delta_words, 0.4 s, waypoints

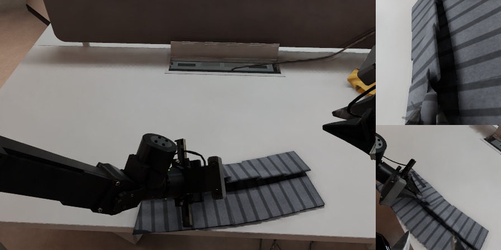R 218 318 334, -66 54 52, 62 2 78, 36. L 47 559 398, 73 53 43, 8 56 -82, 12. Camera 608, 0 70 71, 100 0 0

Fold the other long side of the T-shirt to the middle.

R right 0 tipaway 0 close 5 L right 0 open 25
